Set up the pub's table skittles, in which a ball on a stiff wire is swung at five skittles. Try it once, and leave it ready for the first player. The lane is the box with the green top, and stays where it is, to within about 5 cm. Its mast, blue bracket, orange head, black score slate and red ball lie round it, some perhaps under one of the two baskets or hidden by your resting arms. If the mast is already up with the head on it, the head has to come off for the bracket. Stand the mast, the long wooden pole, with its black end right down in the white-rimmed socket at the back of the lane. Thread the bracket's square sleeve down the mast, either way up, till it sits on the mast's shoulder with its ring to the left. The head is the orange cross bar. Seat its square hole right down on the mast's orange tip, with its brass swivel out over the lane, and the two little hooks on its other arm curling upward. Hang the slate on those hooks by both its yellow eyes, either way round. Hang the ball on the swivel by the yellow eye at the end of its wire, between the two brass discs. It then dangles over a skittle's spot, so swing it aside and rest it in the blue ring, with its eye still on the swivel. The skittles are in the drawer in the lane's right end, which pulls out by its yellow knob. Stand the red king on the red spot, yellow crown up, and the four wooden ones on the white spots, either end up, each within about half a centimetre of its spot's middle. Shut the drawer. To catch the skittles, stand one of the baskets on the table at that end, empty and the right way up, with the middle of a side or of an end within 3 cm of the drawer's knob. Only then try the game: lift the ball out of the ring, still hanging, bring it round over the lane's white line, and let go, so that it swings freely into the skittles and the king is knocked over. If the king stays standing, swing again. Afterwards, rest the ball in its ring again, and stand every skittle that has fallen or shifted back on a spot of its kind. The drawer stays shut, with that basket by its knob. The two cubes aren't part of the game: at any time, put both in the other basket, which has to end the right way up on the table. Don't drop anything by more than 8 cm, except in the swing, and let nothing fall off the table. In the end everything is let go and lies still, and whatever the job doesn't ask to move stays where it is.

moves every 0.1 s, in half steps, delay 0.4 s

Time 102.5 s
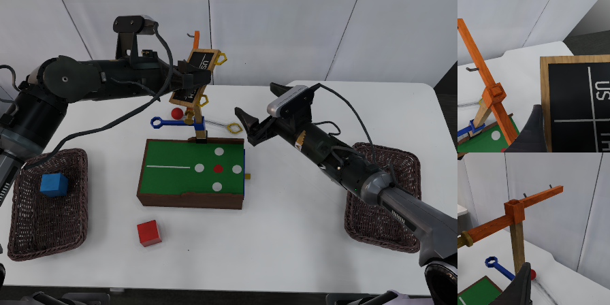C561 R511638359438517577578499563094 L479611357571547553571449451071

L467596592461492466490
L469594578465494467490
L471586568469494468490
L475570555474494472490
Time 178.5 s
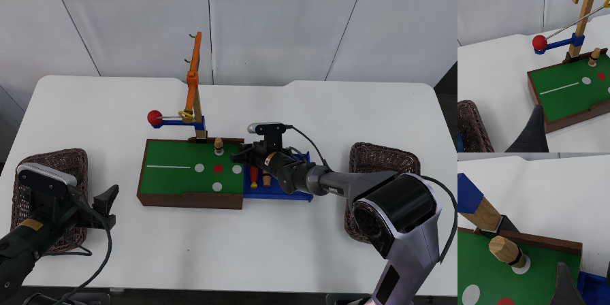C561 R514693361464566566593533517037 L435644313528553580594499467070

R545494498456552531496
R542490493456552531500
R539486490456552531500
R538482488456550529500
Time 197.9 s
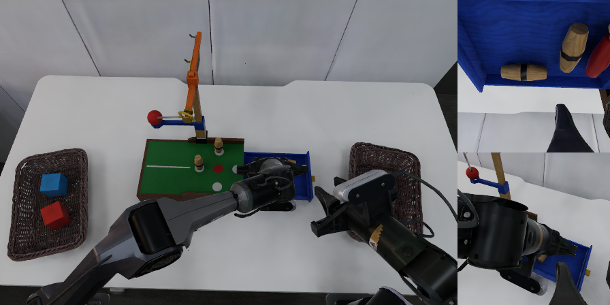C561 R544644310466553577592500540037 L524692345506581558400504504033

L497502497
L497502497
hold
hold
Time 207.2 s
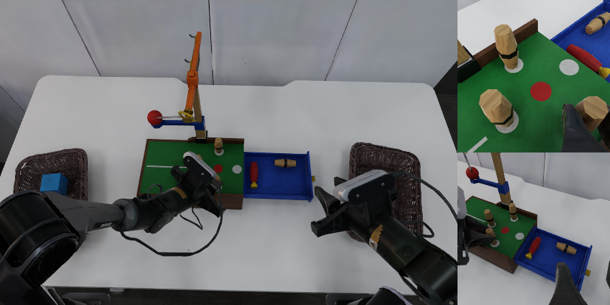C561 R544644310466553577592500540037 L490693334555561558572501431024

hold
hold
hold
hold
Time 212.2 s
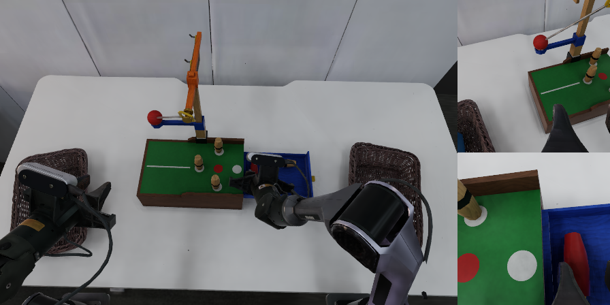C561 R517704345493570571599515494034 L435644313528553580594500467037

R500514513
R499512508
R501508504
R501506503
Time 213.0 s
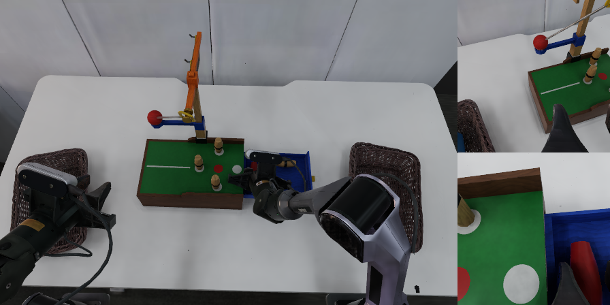C561 R517708349493570571599515495034 L435644313528553580594500467037

R503502499497500501478
R501502498497500501478
R501500498497500501478
hold
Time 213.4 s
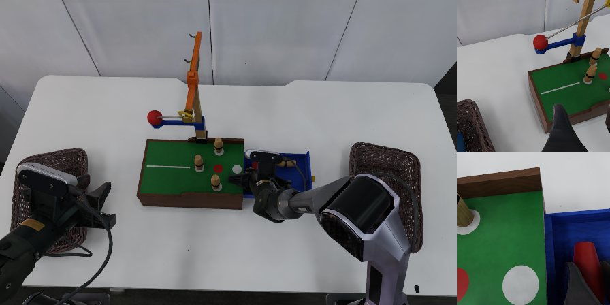C561 R517708349493571570599515495023 L435644313528553580594500467037

hold
hold
hold
R499474497
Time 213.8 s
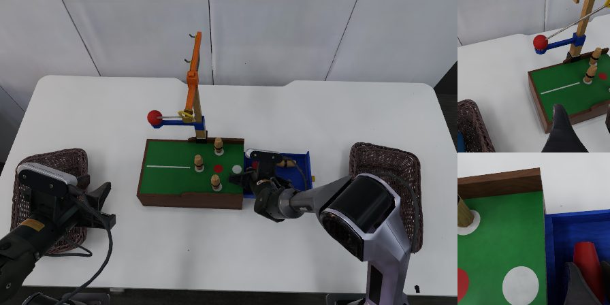C561 R517708349492571570599516495023 L435644313528553580594500467037

R499448496
R494428492496506518490
R492420493494514536490
R484430486486520552490
R482444479481524561490
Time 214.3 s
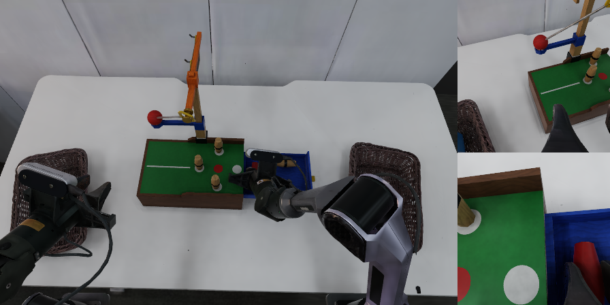C561 R517706348492572569599516494023 L435644313528553580594500467037

R477458475474526563490
R470466475470526564490
R461478485466524562490
R451484496462526563490
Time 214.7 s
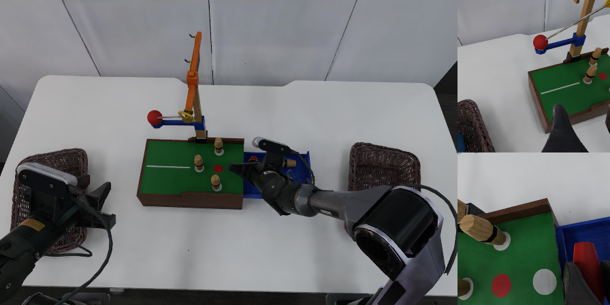C561 R514693347480573566590540483023 L435644313528553580594500467037

R442488508459526560490
R440494515455526557490
R442502514448524552490
R446504511445524549490
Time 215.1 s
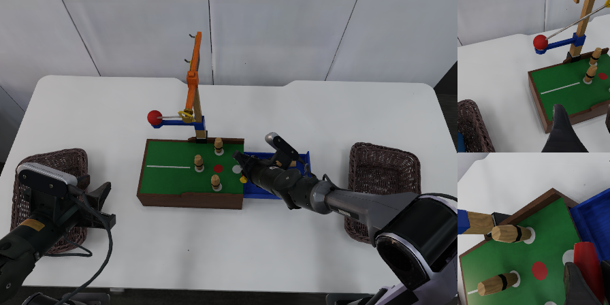C561 R508690343463574556567563461023 L435644313528553580594500467037

R453506507441522543490
R458506507440522541490
R466504505437522538490
R472504501436520533490
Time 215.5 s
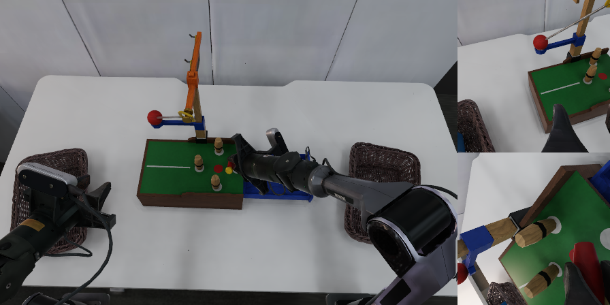C561 R499689346447573543537566434023 L435644313528553580594500467037

R479504499438520527490
R484504497442518522490
R491504497448516516490
R495502496453512514490
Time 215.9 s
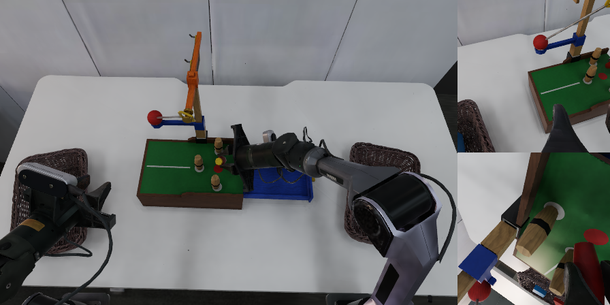C561 R492689348435571526512544411023 L435644313528553580594500467037

R497502497463510509490
R499504496470508507490
R499504497484504503490
R499504497491502501490
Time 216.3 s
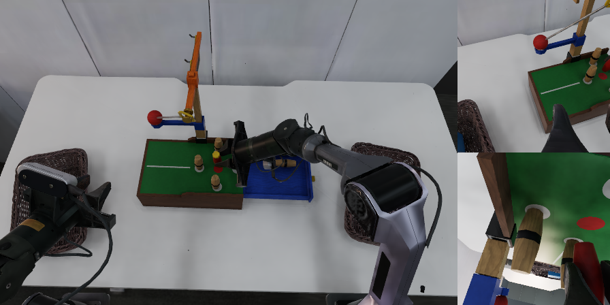C561 R491690347429570513501519402022 L435644313528553580594500467037

hold
hold
hold
hold
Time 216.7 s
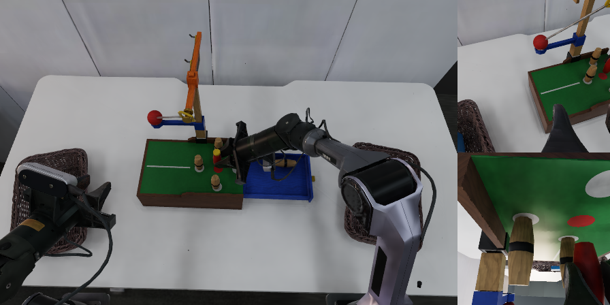C561 R490690347427568506496504400022 L435644313528553580594500467037

hold
hold
hold
hold
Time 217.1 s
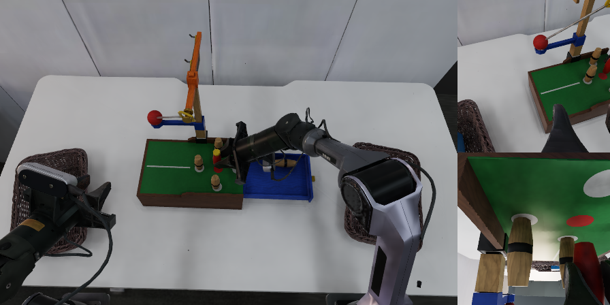C561 R490690347427568505496503400022 L435644313528553580594500467037

hold
R502508501
R502514501502498501490
R502518501
R501518503
R501518503
R502518501
R502514501
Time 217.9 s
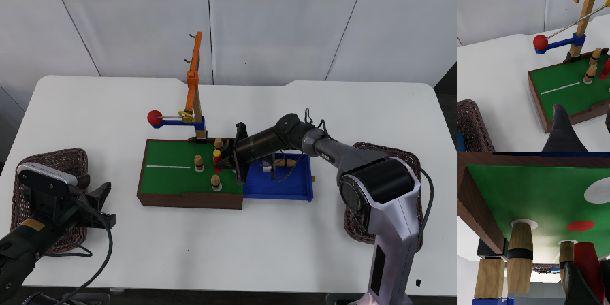C561 R491692347427568505497503400022 L435644313528553580594500467037

R502512501
R504512501
R504512501
R504510501
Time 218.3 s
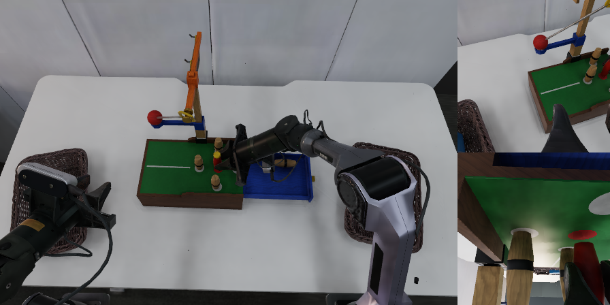C561 R490694347427568504498503400022 L435644313528553580594500467037

R502510501
R502508501
R503508499
R503506499503502499516
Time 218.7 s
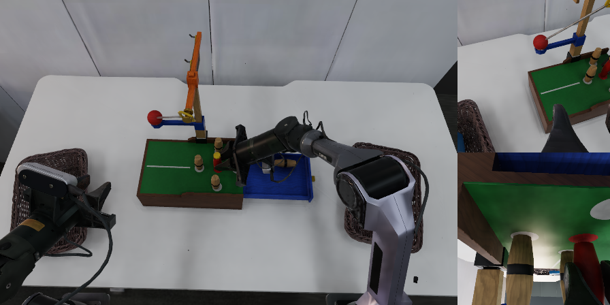C561 R491694347427568504498503400022 L435644313528553580594500467037

R503506499503502499516
R502504501502502501513
hold
hold
hold
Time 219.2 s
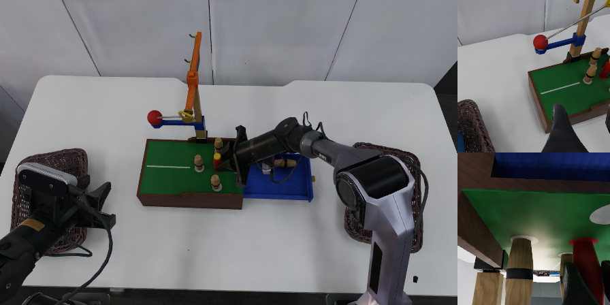C561 R491696347427568505497504400036 L435644313528553580594500467037

hold
hold
hold
hold
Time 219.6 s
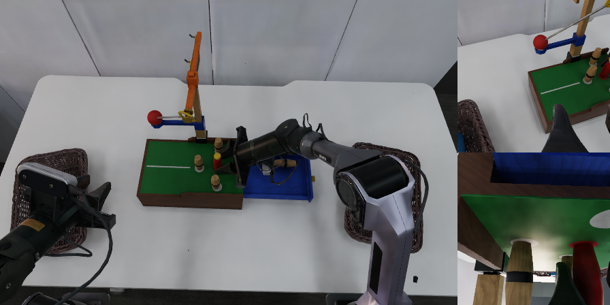C561 R491696347427568505496504400037 L435644313528553580594500467037

hold
R513476500
R524452498
R551438500501502496500
R570436499501500492500
R605472508503502484500
R630508517506502477500
R644532517507502473500
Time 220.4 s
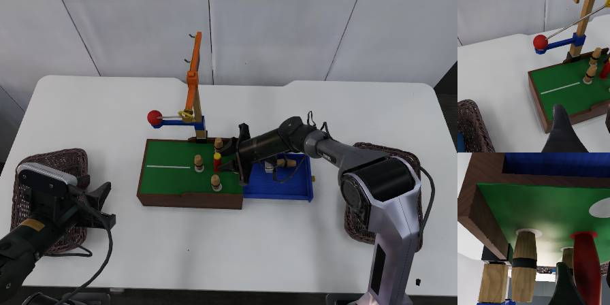C561 R494690348427568508495506400037 L435644313528553580594500467037

R649538515508502469500
R640534505508500471496
R628530501505498472500
R611524497504498476500
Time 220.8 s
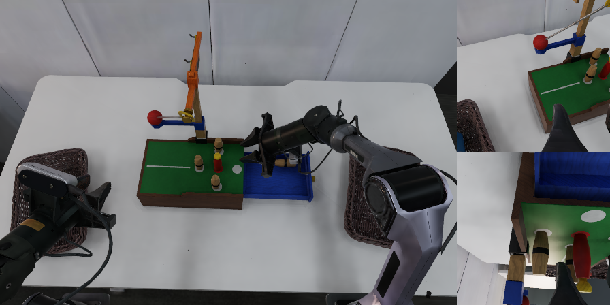C561 R513687351434574512493510401037 L435644313528553580594500467037

R597520493503498480500
R575516490501498484500
R560514491501496485500
R536508493501496492500
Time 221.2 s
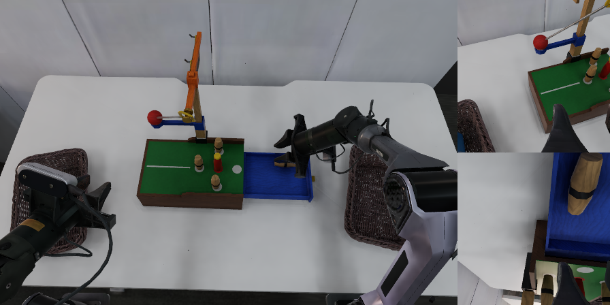C561 R533692353444581516493514401034 L435644313528553580594500467037

R518504496501496496500
R508500494
R504500495
hold
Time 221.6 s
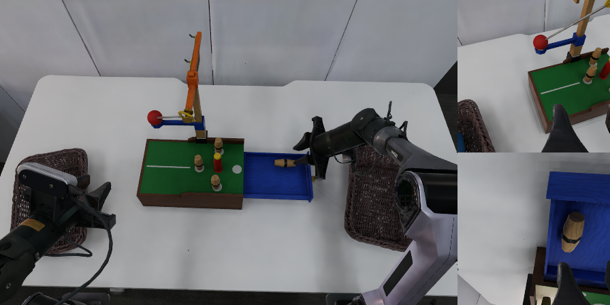C561 R545694352451586517494516401034 L435644313528553580594500467037

hold
hold
R488516498
R477532500
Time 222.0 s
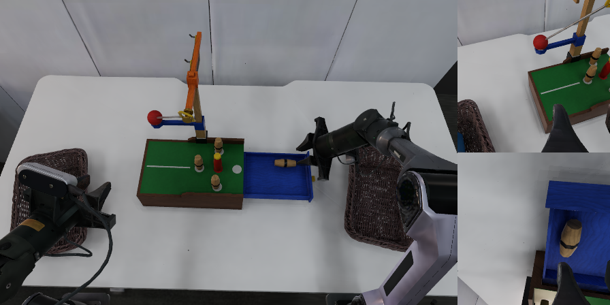C561 R546695352451586517495516401034 L435644313528553580594500467037

R468546506
R465550509
R468546508
R478532507
R481528506
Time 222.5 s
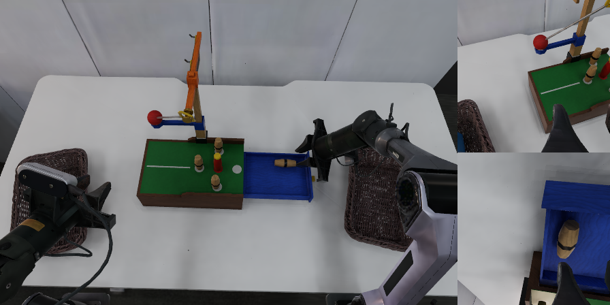C561 R545697351452586516496516401034 L435644313528553580594500467037

R482526504
R482526504
R484524505
R484524503
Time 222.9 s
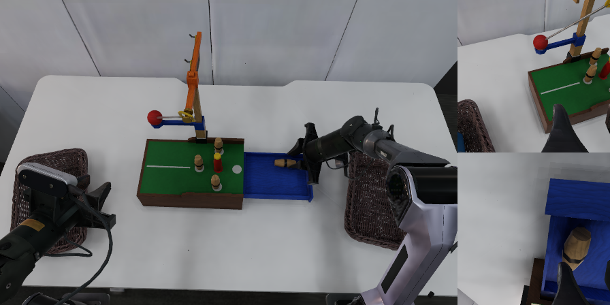C561 R542702352452586517496516401034 L435644313528553580594500467037

R484524503
R484524505
R486522504
R490516503
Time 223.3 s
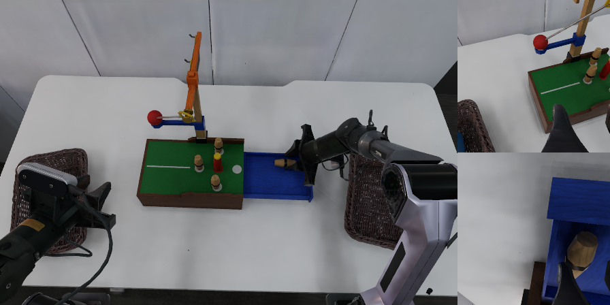C561 R540705353452586517495517401034 L435644313528553580594500467037

R492510504
R493508502
R493508502
R493508502498500499466
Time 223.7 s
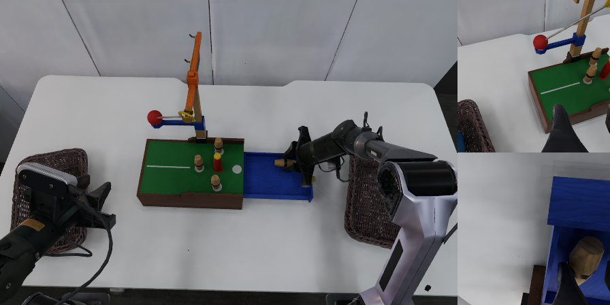C561 R539707353452586516495516401034 L435644313528553580594500467037

R495508503498500499466
R497504503498500499478
R497504501498500499478
R500504500500500500478
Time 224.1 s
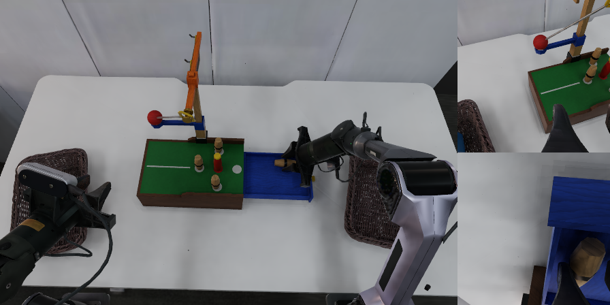C561 R538708353452586516495516401022 L435644313528553580594500467037

hold
hold
hold
hold
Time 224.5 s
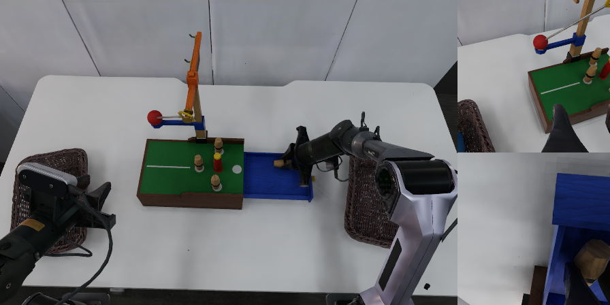C561 R538708354452586517496516401022 L435644313528553580594500467037

R501478498
R501452498
R496444501511490491490
R492438506525476481490
R488454511539462473490
R487474513546456469490
R487484513550452466490
R485484512552450465490
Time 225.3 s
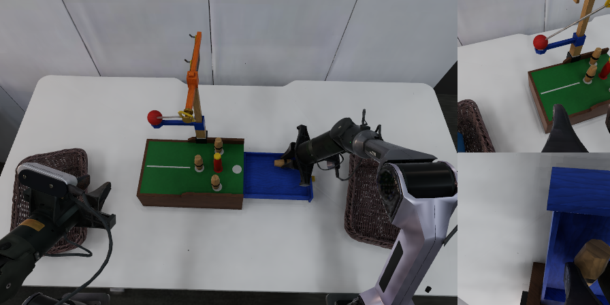C561 R537703353454587516500518402022 L435644313528553580594500467037

R483476513552450465490
R482472515554448466490
R478466516553448467490
R474462514553448467490
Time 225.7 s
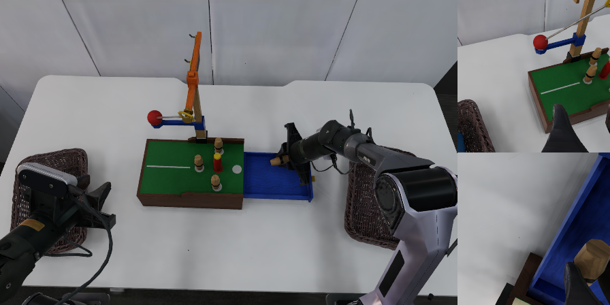C561 R534703353464590526529537412022 L435644313528553580594500467037

R470456513553448467490
R466452512553448469490
R463448511555448470490
R459444507555448470490
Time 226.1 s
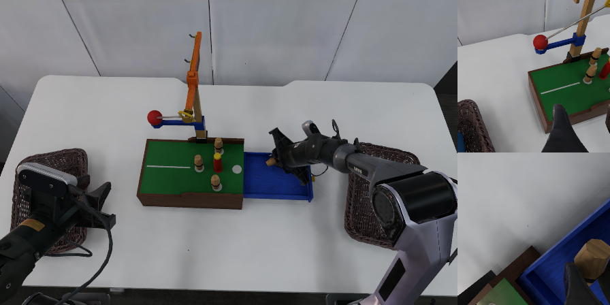C561 R530701354470587540560549437022 L435644313528553580594500467037

R455442502556450471490
R454438499556450471490
R453442497556450471490
R451446494556450471490
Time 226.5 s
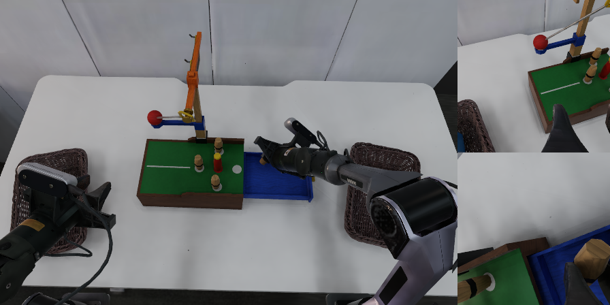C561 R524697355471580553582549471022 L435644313528553580594500467037

R453458490556450471490
R456468487556450471490
R459476484551454473490
R460484482546458476490
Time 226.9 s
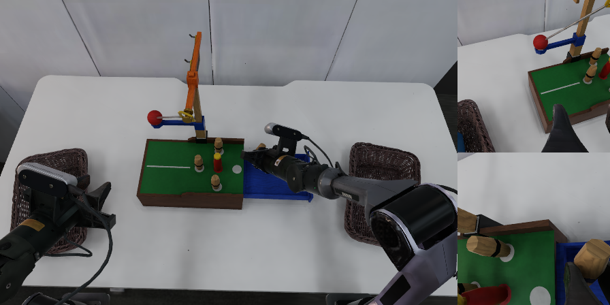C561 R516692353466569563592538508022 L435644313528553580594500467037

R465488480541464478490
R467488480536468482490
R472486482530474487490
R477484486525478489490
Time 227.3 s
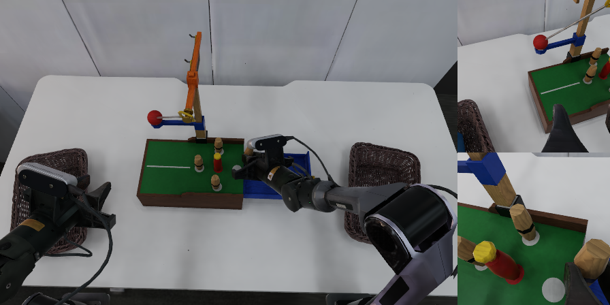C561 R510691350458558570590517540022 L435644313528553580594500467037

R485484493518486496490
R492484497513492498490
R496484501508496501490
R497484501506498500490
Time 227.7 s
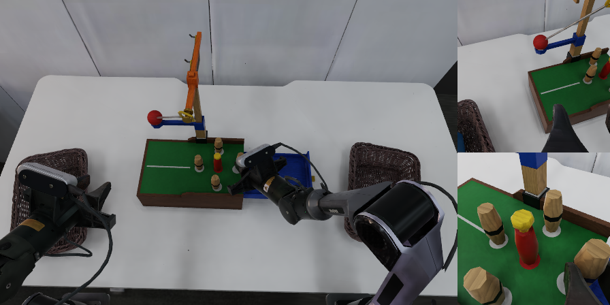C561 R505691347452552571584503555022 L435644313528553580594500467037

R497484501
R497484501506498502490
R499486502
R499486502
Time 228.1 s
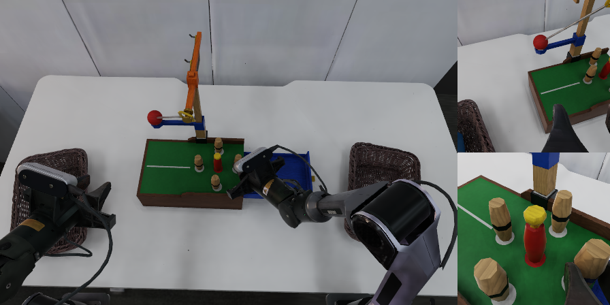C561 R504691346451551571582500557022 L435644313528553580594500467037

R499488502
R499492502
hold
hold
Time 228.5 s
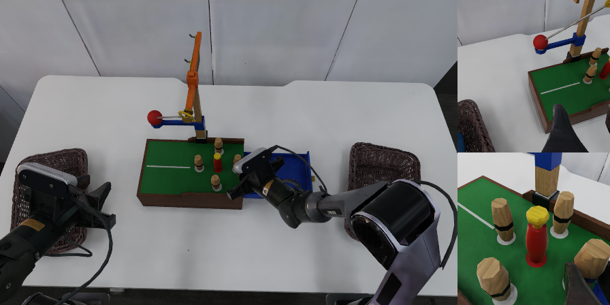C561 R504691346450550571582499558022 L435644313528553580594500467037

hold
R503508503
R503514503497498501490
R505518504
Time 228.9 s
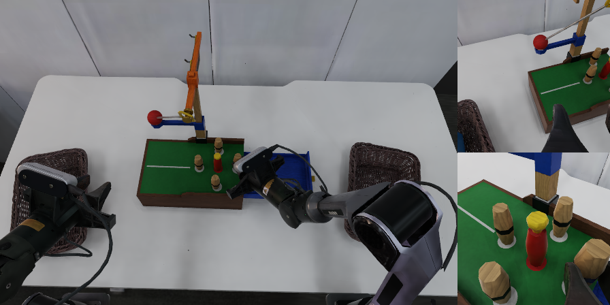C561 R504690346450549572582499558022 L435644313528553580594500467037

R506526502494498500490
R505530504494498500490
R505526504494500500490
R503520503
R503514503
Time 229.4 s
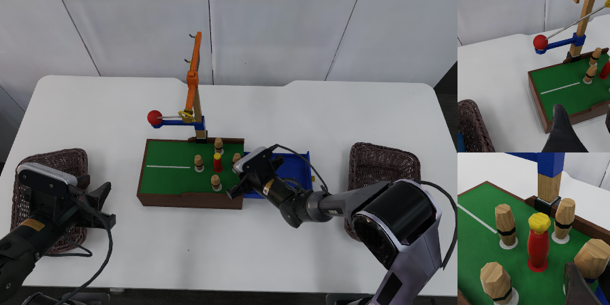C561 R504690347448548571580500559022 L435644313528553580594500467037

R503514503
R503514503
R503514503
R503512503
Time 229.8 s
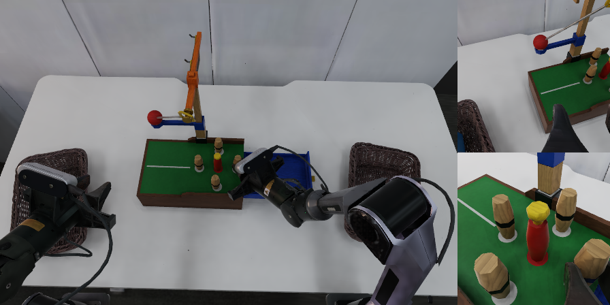C561 R504692347447549569580501560022 L435644313528553580594500467037

R503512503
R503512503
R503510503498502499516
R501508503498500499516
